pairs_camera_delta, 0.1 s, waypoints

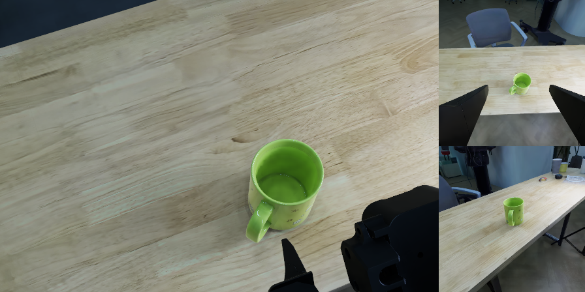R 93 62 419, -28 -41 87, 94 -30 16, 86. Camera 721, 0 -45 -89

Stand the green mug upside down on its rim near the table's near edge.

position x=+6 y=+27 z=+91 rotation rx=+2.0 ry=+0.5 rz=+2.3
